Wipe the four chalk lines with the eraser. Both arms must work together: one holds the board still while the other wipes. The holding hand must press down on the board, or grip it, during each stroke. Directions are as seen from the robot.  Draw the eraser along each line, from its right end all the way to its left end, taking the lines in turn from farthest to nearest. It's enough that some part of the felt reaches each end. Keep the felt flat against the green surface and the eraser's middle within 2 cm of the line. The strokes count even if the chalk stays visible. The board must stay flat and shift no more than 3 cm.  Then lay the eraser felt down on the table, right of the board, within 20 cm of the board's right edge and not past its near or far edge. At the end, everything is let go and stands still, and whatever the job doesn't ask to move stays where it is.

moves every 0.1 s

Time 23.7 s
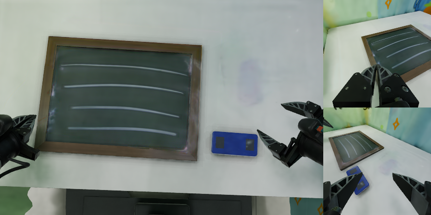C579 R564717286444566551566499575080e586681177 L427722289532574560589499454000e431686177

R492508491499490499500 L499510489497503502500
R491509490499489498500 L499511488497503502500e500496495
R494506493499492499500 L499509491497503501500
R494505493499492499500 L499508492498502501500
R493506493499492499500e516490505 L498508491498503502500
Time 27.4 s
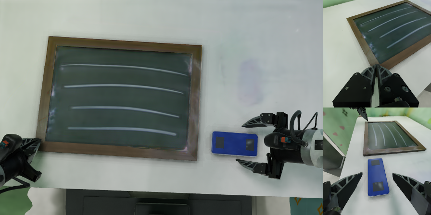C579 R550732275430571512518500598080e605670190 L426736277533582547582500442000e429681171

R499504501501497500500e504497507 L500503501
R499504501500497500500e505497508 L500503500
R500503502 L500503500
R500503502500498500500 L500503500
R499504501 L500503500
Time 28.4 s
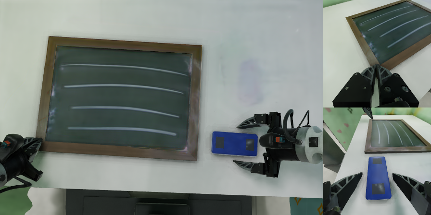C579 R548736274429571507510500600080e606671195 L426737277533581548581501442000e429682172

R498503502500498500500 L499506499
R498503501e503498507 L499507498
R499501502501499500460e503497505 L499507497
R502500501501499499460 L499507497
R501499501500499500460 L499507496
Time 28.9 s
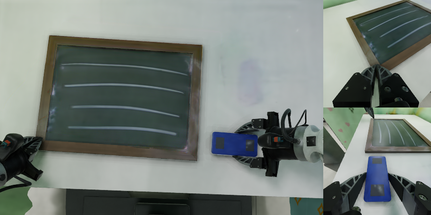C579 R548737274429571506508500600057e607670196 L426737278533581548581501442000e429682172

R500499501500500500460 L499507496
R500499501500500500460 L499507496
R500499501500500500460 L499507496
L499507496
L499507496
L499507496
L499507496
L499507496
L499507496
L499507496
L499507496
R499495502 L499505496
R497490504500501500490 L499504496
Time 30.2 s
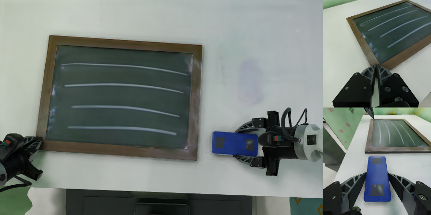C579 R548736275429571505508501600057e607670197 L426737278533581548581501442000e429682172

R496486506501502500490 L499503496
R494486506501503500490 L499503496
R492489506501503500490 L499503496
R491490507500503500490 L499503496
R491489508500503500490 L499503496
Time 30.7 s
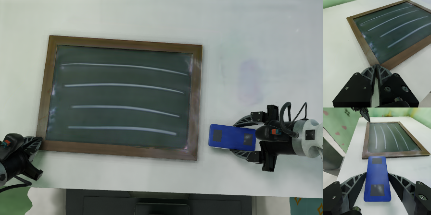C579 R545731278430571508513501599057e607670197 L426737278533581548582501442000e429682172

R491490508501502500490 L499503496
R490493508501503501490 L499503497
R488495510501503501490 L500503497
R487495510501503501490 L500503497
R487494512501503500490 L499503497
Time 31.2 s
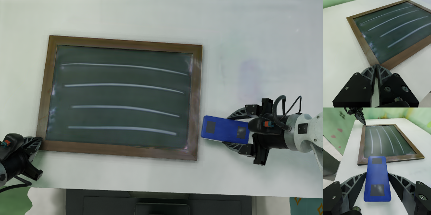C579 R541728282430571512518501598057e606672199 L426737278533581548582501442000e429682172

R488495511501503500490 L499503497
R487496511502503501490 L500503497
R487498511501503501490 L500503497
R486499511501503500490 L499503497
R487498512501504500490 L499503497
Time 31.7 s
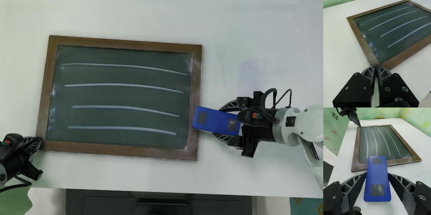C579 R535727287432571516524501597057e604676203 L426737278533581548582501442000e429682172

R487497511501503501490 L500503497
R487498511501503501490 L500503497
R487498512501503500490 L499503497
R486498511501503500490 L499503497
R487498512501504501490 L500503497
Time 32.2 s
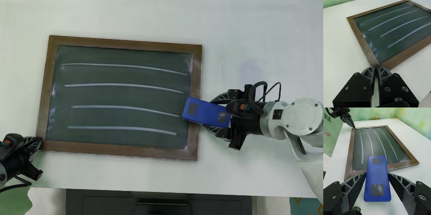C579 R530727292433571520529501596057e601680206 L426737278533581548582501442000e429682172

R487498511501503501490 L500503497
R487499511501503501490 L499503497
R487498511501503501490 L499503497
R487498511501504500490 L500503497
R487498512501504500490 L500503497
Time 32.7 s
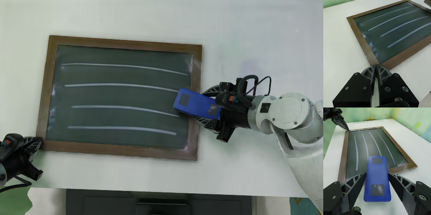C579 R525727297434571524535500594057e597684209 L426737278533581548582501442000e429682172

R486498511501503501490 L499503497
R487498511501503501490 L499503497
R487498511501503501490 L500503497
R486498511501503500490 L500503497
R486499511500503500490 L499503497
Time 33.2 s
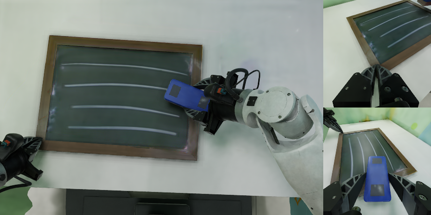C579 R519727302436571528540500592057e592687213 L426737278533581548582501442000e429682172

R487498511500503501490 L499503497
R488498511 L500503497
R487498511 L500503497
R486498511501501500490 L499503497
R486498512 L499503497
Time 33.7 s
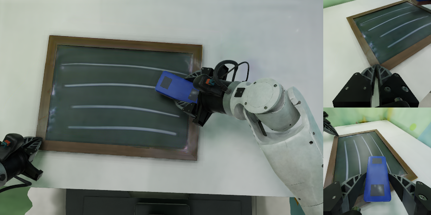C579 R513727307436571529542501591057e588690218 L426737278533581548582501442000e429682172

R487498511501501501490 L500503497
R488499512 L500503497
R488500511 L499503497
R487500511 L499503497
R488500511 L500503497
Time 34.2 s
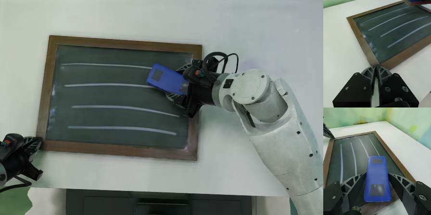C579 R508728312436571530543501590057e584691223 L426737278533581548582501442000e429682172

R489499511 L500503497
R492499508 L499503497
R494501507 L499503497
R496505506 L500503497
R496505507 L500503497
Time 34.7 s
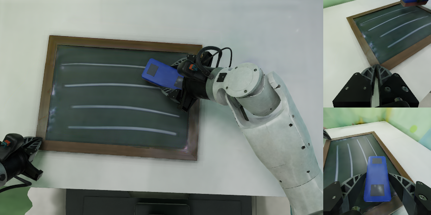C579 R506729315436571530543501590057e581692226 L426737278533581548582501442000e429682172

R496505506 L499503497
R496504506 L499503497
R496503505 L500503497
R496502505 L500503497
R496502504 L499503497
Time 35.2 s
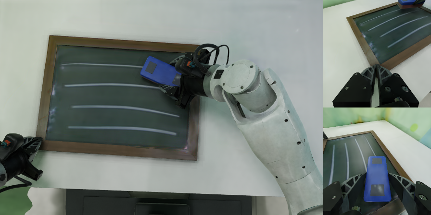C579 R505732317436571530543501590057e580693228 L426737278533581548582501442000e429682172

R498503503e493503499 L499503497
R499503503 L500503497
R499504501 L500503497
R499505501 L499503497
R500505501 L499503497
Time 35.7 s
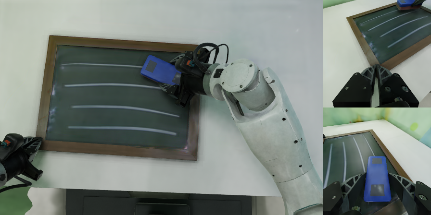C579 R505733318436571530543500590057e578693228 L426737278533581548582501442000e429682172

R500504501 L500503497
R500503501 L500503497
R501504502 L499503497
R501504502 L499503497
R502503502 L500503497
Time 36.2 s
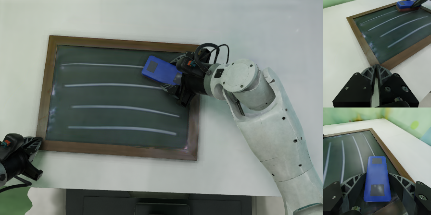C579 R505735319436571530543500590057e578693228 L426737278533581548582501442000e429682172

R501502502 L500503497
R501502501 L499503497
L499503497
L500503497
L500503497
L499503497
L499503497
L500503497
L500503497
R497501501 L499503497
R494500503 L499503497
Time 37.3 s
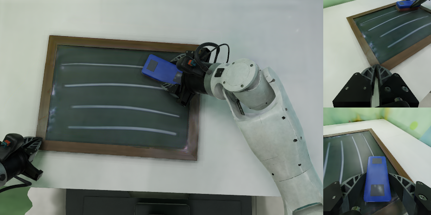C579 R505735320436570531543500590057e577693228 L426737278533581548582501442000e429682172

R491500503 L500503497
R489500502 L500503497
R486500501 L499503497
R483500501 L499503497
R480500501 L500503497
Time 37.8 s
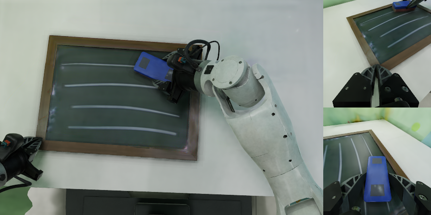C579 R500735321436570531544500590057e574694231 L426737278533581548582501442000e429682172

R478500501 L500503497
R475500501 L499503497
R472500500 L499503497
R471500500 L500503497
R471500499 L500503497
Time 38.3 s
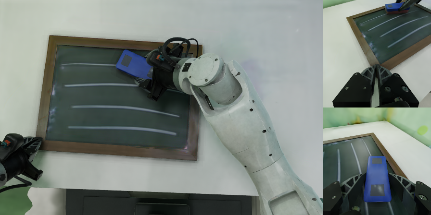C579 R488735323436570531544500590057e566695234 L426737278533581548582501442000e429682172

R471500499 L499503497
R470500499 L499503497
R470500499e475502503 L500503497
R470499499e475502503 L500503497
R470499498 L499503497
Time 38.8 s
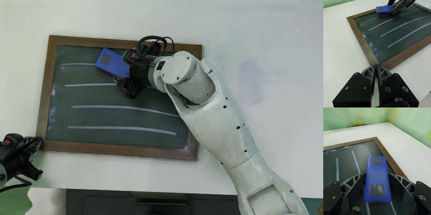C579 R475736324436571531544500590057e556696237 L426737278533581548582501442000e429682172

R470499499 L499503497
R471499499 L500503497
R470499499 L500503497
R472499499 L499503497
R474499499 L499503497
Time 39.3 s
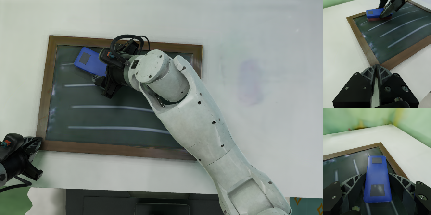C579 R462736325436571531544500590057e546695240 L426737278533581548582501442000e429682172

R484499499 L500503497
R486499499 L500503497
R486499500e485499499 L499503497
R486499499e485499498 L499503497
R487499498 L500503497
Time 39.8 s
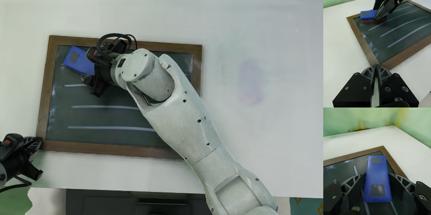C579 R455736325436571531543500590057e540694241 L426737278533581548582501442000e429682172

R490499498 L500503497
R492499499 L499503497
R493499500 L499503497
R495499500 L500503497
R496500499 L500503497
